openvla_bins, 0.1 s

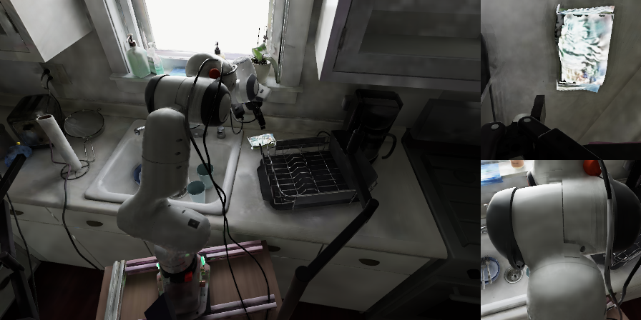R 96 -177 1242, 28 60 75, -26 -70 66, 88. Camera 1094, 0 -70 -72

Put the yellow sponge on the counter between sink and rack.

128 129 128 128 128 128 255
